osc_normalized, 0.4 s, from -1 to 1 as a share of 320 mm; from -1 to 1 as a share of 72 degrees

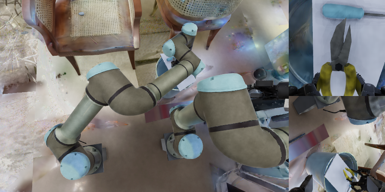R 213 -576 656, 29 57 -77, 36 68 64, 87. L 481 -366 408, -23 -8 -97, 32 -95 0, 58. Camera 72 -2 1332, 26 -11 -96, -15 -99 7

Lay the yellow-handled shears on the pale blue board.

[0.000, 0.000, 0.000, 0.000, 0.000, 0.000, -1.00, -0.019, -0.028, -0.021, 0.004, 0.001, -0.016, 0.60]
